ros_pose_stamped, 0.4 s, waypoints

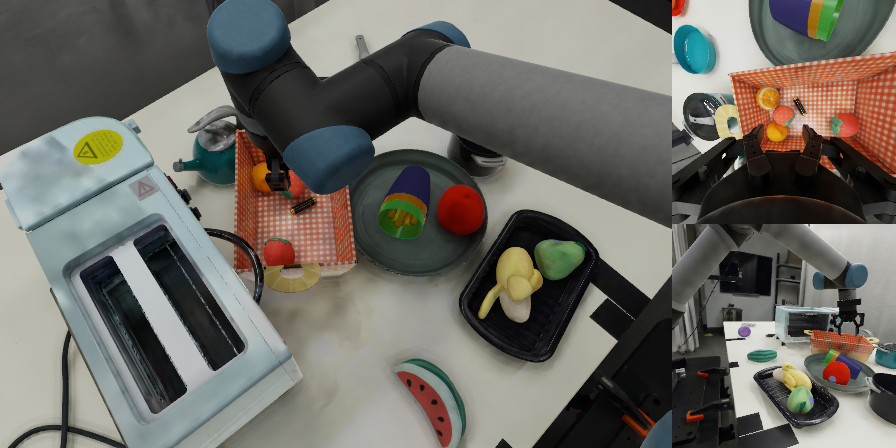R 768 54 122, 15 -13 -98, -75 63 -20, 60. Camera 410 249 677, 35 -30 -89, -65 -76 0
pose: {position: {x: 0.7677, y: 0.0541, z: 0.1222}, orientation: {x: -0.419, y: 0.903, z: -0.090, w: 0.041}}
gripper: {position: 0.0599}

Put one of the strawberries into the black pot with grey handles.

pose: {position: {x: 0.7800, y: 0.0424, z: 0.0368}, orientation: {x: -0.419, y: 0.902, z: -0.090, w: 0.039}}
